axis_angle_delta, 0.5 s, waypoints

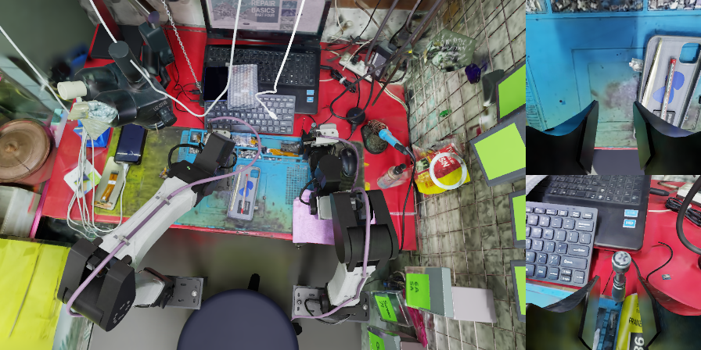R 477 -150 62, 98 17 -9, 17 -99 0, 40. L 307 105 64, 44 -2 -90, -3 -100 1, 38. Camera 79 -26 885, 29 1 -96, 7 -100 1

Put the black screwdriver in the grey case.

right position: -0.3 0.0 -0.9; rotation: -0.10 0.99 0.00 2.1; gripper: 4.1
left position: -4.0 5.8 1.0; rotation: -0.84 0.36 -0.40 0.9; gripper: 5.7
